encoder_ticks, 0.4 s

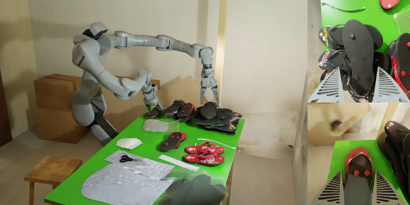R joints -17 -6 -87 -104 69 -60 -19, 266 303 32, 4 58 -82, 100 -8 0, 90. L joints -15 39 90 -66 0 25 -77, 656 272 151, 13 0 -99, -99 3 -13, 103. Camera 965 -1667 859, -32 88 -34, 94 34 0
1850,1976,1054,864,2829,1361,1836,90,1878,2497,3077,1298,2049,2328,1168,103

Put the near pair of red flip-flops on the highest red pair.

1847,1976,1055,863,2829,1361,1829,26,1878,2497,3077,1298,2049,2328,1168,104
